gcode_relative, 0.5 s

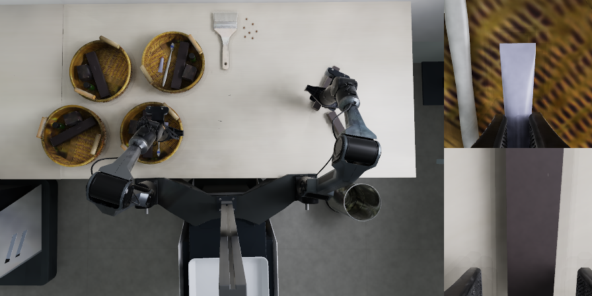R 323 -370 39, 0 0 -100, -49 -87 0, 52. L 217 230 35, 3 0 -100, -4 -100 0, 13. Camera 110 2 1146, 4 1 -100, -3 -100 -1

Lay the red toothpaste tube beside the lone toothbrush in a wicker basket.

T1 G91 G1 X0.0 Y0.0 Z0.0 A0.0 B0.0 C0.1 S50.7
T2 G91 G1 X0.3 Y0.5 Z-3.9 A0.0 B0.0 C0.0 S9.5
